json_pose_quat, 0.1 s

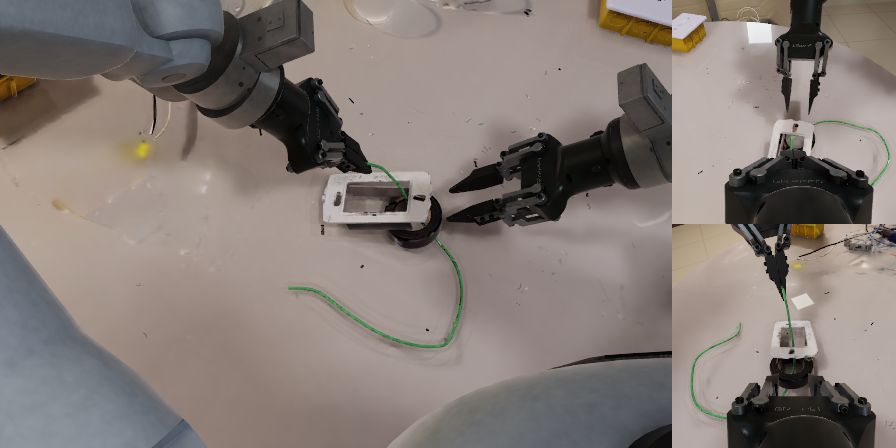R 392 -87 63, 8 69 -72, 96 -24 -12, 35. L 411 18 105, -2 -69 -73, -100 4 0, 2. Camera -17 204 868, 42 -17 -89, -8 -98 15
{"right": {"position": [0.392, -0.087, 0.063], "rotation": [0.275, -0.744, -0.551, -0.259], "gripper": 0.035}, "left": {"position": [0.411, 0.018, 0.105], "rotation": [0.265, 0.644, -0.669, 0.258], "gripper": 0.002}}

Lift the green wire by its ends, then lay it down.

{"right": {"position": [0.391, -0.115, 0.071], "rotation": [0.277, -0.735, -0.561, -0.261]}, "left": {"position": [0.410, 0.025, 0.125], "rotation": [0.272, 0.644, -0.665, 0.263], "gripper": 0.000}}
